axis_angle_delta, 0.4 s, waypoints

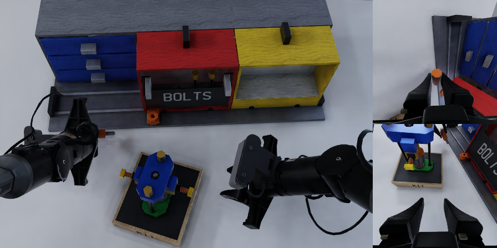R 248 -62 73, 21 63 -75, 96 -27 4, 40. L 357 211 41, 62 -10 -78, 78 -3 62, 17. Camera -9 17 755, 48 0 -88, 1 -100 0

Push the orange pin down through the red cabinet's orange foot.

right position: 0.0 0.0 0.0; rotation: -0.65 -0.39 0.65 0.1; gripper: 4.0
left position: 2.6 -1.3 1.5; rotation: 0.54 -0.42 -0.73 21.6; gripper: 1.1
